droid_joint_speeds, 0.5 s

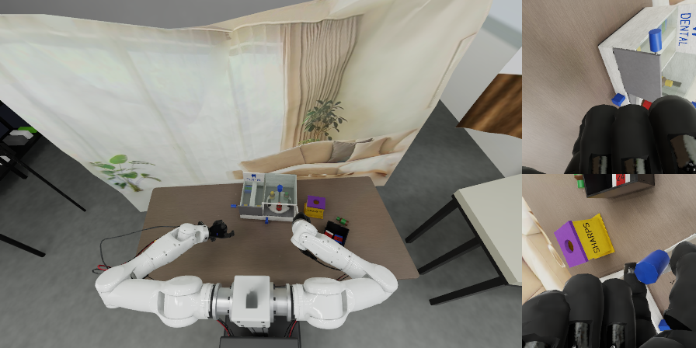R joints -64 -30 47 -133 -68 1 73, 370 -238 219, -18 -25 -95, -98 7 17, 34, tips -28 -129 198, -5 -166 187, -18 -126 102, 0 -129 94, 5 -127 81. L joints 59 -14 -30 -114 105 -18 20, 400 208 161, 40 15 -91, 35 -94 -1, 79, tips -60 108 194, -43 209 195, -16 121 101, -5 122 92, 9 124 83. Camera -127 -53 1317, 62 3 -78, 1 -100 -3

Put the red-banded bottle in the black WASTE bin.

[0.10, -0.16, 0.03, -0.04, -0.04, 0.12, 0.18, 0.62, 0.000, 0.000, 0.000, 0.000, 0.000, 0.000, 0.000, 0.000, 0.000, 0.000, 0.000, 0.000, 0.000, 0.000, 0.000, 0.00, 0.00, 0.00, 0.00, 0.00, 0.00, 0.00, 0.11, 0.000, 0.000, 0.000, 0.000, 0.000, 0.000, 0.000, 0.000, 0.000, 0.000, 0.000, 0.000, 0.000, 0.000, 0.000]
